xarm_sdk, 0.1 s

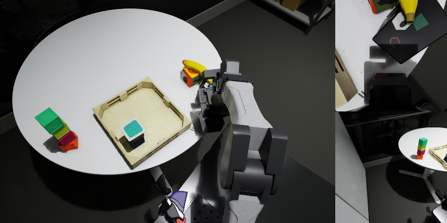R 286 -400 73, 29 -21 -94, -63 -77 -3, 69. Camera 160 12 767, 33 -39 -86, -75 -66 1
arm.set_servo_cartesian([285.7, -400.4, 73.3, -178.4, -20.7, -39.9])
arm.set_gripper_position(790)

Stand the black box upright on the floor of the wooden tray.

arm.set_servo_cartesian([285.8, -401.5, 168.5, -182.2, -30.6, -37.8])
arm.set_gripper_position(329)
